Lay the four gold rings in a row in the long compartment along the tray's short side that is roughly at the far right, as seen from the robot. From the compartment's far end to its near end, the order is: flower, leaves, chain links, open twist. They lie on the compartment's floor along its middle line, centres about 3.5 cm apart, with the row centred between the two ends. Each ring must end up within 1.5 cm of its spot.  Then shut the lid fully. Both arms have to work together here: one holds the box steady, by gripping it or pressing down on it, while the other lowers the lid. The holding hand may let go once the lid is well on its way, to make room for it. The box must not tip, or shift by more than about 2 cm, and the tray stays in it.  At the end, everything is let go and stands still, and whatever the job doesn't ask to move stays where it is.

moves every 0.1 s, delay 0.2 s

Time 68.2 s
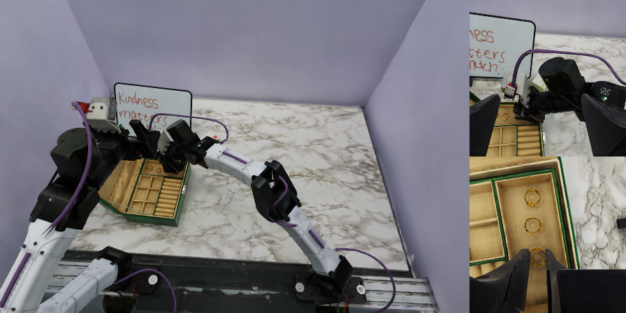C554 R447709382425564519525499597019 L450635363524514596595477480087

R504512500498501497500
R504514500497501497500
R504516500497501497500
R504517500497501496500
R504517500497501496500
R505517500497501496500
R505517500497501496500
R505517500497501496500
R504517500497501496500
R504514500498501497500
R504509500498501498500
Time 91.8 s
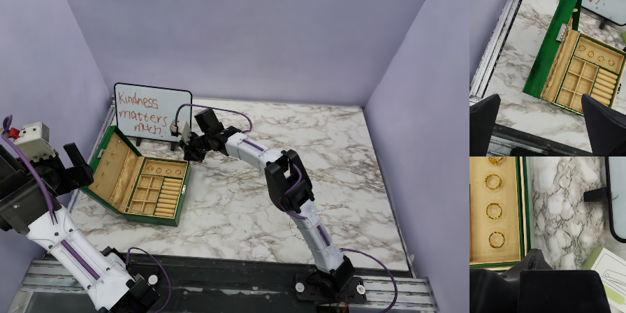C554 R462709392421560512515500599000 L406653339484555582594485529087

R496480491502495504500 L508524492501503492500
R497484492500496503500 L509519495502503494500
R496490493499497502500 L510517498502503494500
R498499496 L509516498502503494500
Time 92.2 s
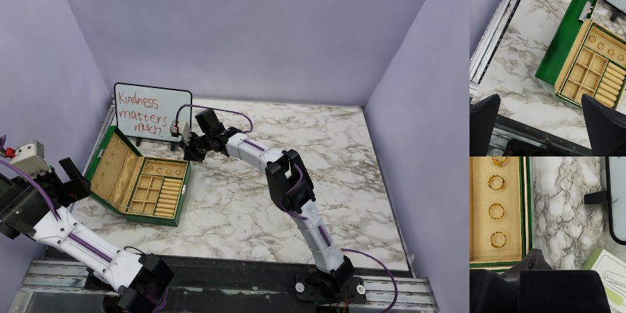C554 R462706391419557510512499599000 L404661335483558580592480534087

R500508498 L507512499502502495500
R501512499499501497500 L507508500502503496500
R501515499498501497500 L508507501502503496500
R501517499498501497500 L508506501502503497500
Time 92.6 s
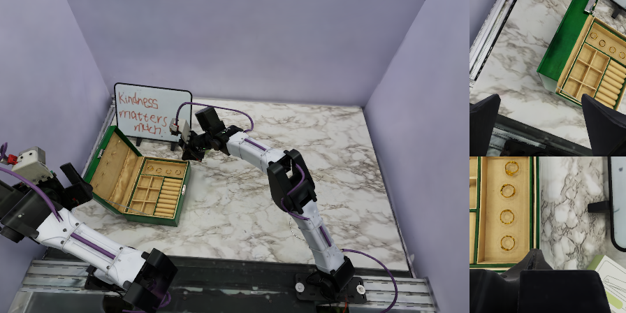C554 R461705390418556508510500600000 L404665334484558580591477535087

R501518499498501497500 L508505501502503496500
R501520500498501496500 L508504502502503497500
R501522500498501496500 L507503502502503497500
R501522500498501496500 L508504502502503497500
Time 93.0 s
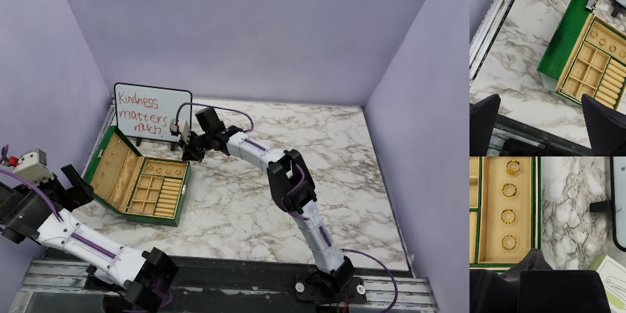C554 R461705390418556508509500600000 L404665334484558580591477535087

R501522500498501496500 L507503502502503497500
R501522500498501496500 L507503502502503497500
R501522501498501496500 L505501501501502498500
R501521501498501496500 L504501500
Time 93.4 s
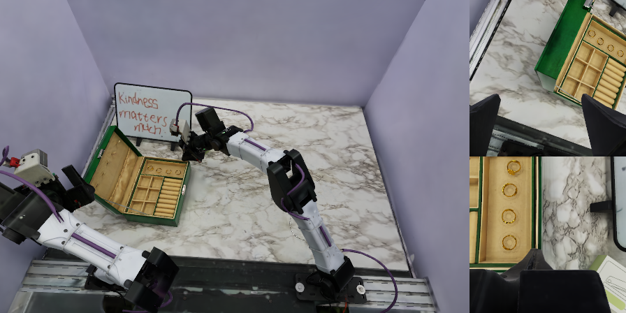C554 R461705390417556507509500600000 L405666334486557581591475533087

R501520501498502496500 L503501499
R501513501499502497500 L502501499
R500500500500500500500 L500500500500500500500
L500500500
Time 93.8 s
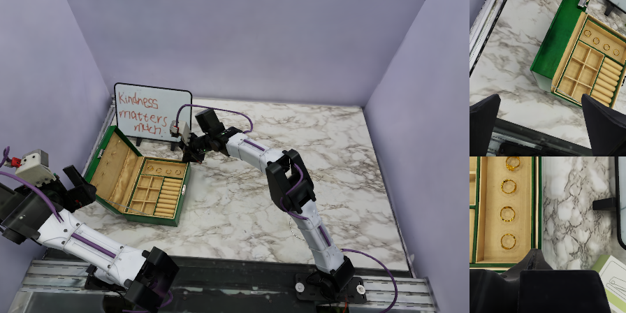C554 R461707390418557507509501600000 L406666334488557581591474532087

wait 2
R500501500 L499503503
R500502500 L499505507
R501504500 L498512515
R501505499 L495516522
